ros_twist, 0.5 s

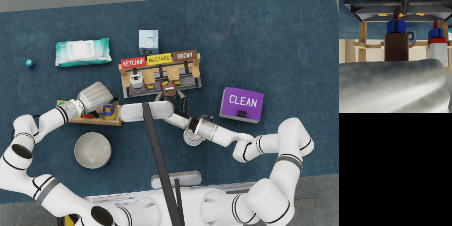R 399 -14 158, 90 1 -44, -1 100 0, 44, tips -19 92 124, -34 133 145, -32 81 87, -42 81 67, -56 83 54. L 369 208 121, -34 -25 -91, 58 -82 1, 35, tips -3 93 122, 13 128 146, 18 80 84, 35 78 77, 50 82 63. Camera 63 27 1569, 18 -2 -98, -11 -99 0

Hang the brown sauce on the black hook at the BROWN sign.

right_twist: {linear: {x: -0.001, y: -0.081, z: -0.001}, angular: {x: -0.01, y: 0.02, z: 0.01}}
right_gripper: {position: 0.000}
right_thumb: {thumb_x: 0.000, thumb_y: 0.000, thumb_z: 0.000}
right_index: {index_x: 0.000, index_y: 0.000, index_z: 0.000}
right_middle: {middle_x: 0.000, middle_y: 0.000, middle_z: 0.000}
right_ring: {ring_x: 0.000, ring_y: 0.000, ring_z: 0.000}
right_little: {little_x: 0.000, little_y: 0.000, little_z: 0.000}
left_twist: {linear: {x: 0.001, y: -0.001, z: 0.000}, angular: {x: 0.00, y: 0.00, z: 0.00}}
left_gripper: {position: 0.000}
left_thumb: {thumb_x: 0.000, thumb_y: 0.000, thumb_z: 0.000}
left_index: {index_x: 0.000, index_y: 0.000, index_z: 0.000}
left_middle: {middle_x: 0.000, middle_y: 0.000, middle_z: 0.000}
left_ring: {ring_x: 0.000, ring_y: 0.000, ring_z: 0.000}
left_little: {little_x: 0.000, little_y: 0.000, little_z: 0.000}
